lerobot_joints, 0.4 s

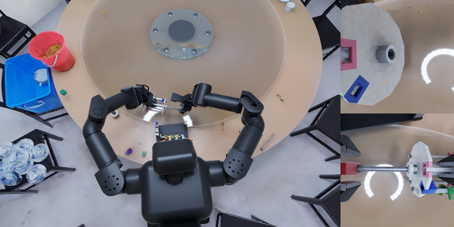R joints -81 -41 97 -104 -60 57 17, 438 -95 118, 10 31 -95, 97 -26 1, 42. L joints -93 29 -124 -76 -135 -8 48, 491 93 107, -11 -41 -90, 96 -27 0, 20. Camera 10 4 1258, 33 -1 -94, -9 -100 -2
{"right_j1.pos": -81.4, "right_j2.pos": -41.2, "right_j3.pos": 96.6, "right_j4.pos": -104.4, "right_j5.pos": -59.7, "right_j6.pos": 56.8, "right_j7.pos": 16.7, "right_grip.pos": 40, "left_j1.pos": -93.5, "left_j2.pos": 29.1, "left_j3.pos": -124.1, "left_j4.pos": -75.9, "left_j5.pos": -135.5, "left_j6.pos": -8.1, "left_j7.pos": 47.8, "left_grip.pos": 19}

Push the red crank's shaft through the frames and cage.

{"right_j1.pos": -80.5, "right_j2.pos": -35.5, "right_j3.pos": 95.4, "right_j4.pos": -100.2, "right_j5.pos": -61.2, "right_j6.pos": 58.1, "right_j7.pos": 15.0, "right_grip.pos": 41, "left_j1.pos": -93.5, "left_j2.pos": 29.1, "left_j3.pos": -124.1, "left_j4.pos": -75.9, "left_j5.pos": -135.5, "left_j6.pos": -8.1, "left_j7.pos": 47.8, "left_grip.pos": 0}
